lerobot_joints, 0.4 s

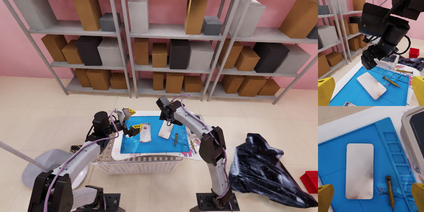R joints 35 124 115 -65 23 50, 431 -89 154, 44 -18 -88, -33 -95 3, 93. L joints -11 74 44 20 50 8, 337 118 285, 48 -87 -10, -88 -48 -1, 93. Camera -103 13 897, 66 -2 -75, -1 -100 2
{"right_j1.pos": 35.0, "right_j2.pos": 123.7, "right_j3.pos": 114.7, "right_j4.pos": -64.9, "right_j5.pos": 23.2, "right_j6.pos": 50.1, "right_grip.pos": 99, "left_j1.pos": -10.9, "left_j2.pos": 73.9, "left_j3.pos": 44.4, "left_j4.pos": 20.1, "left_j5.pos": 50.0, "left_j6.pos": 7.8, "left_grip.pos": 99}

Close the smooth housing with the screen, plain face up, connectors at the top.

{"right_j1.pos": 35.7, "right_j2.pos": 120.1, "right_j3.pos": 113.1, "right_j4.pos": -65.2, "right_j5.pos": 23.7, "right_j6.pos": 50.8, "right_grip.pos": 100, "left_j1.pos": -10.9, "left_j2.pos": 73.9, "left_j3.pos": 44.4, "left_j4.pos": 20.1, "left_j5.pos": 50.0, "left_j6.pos": 7.8, "left_grip.pos": 100}
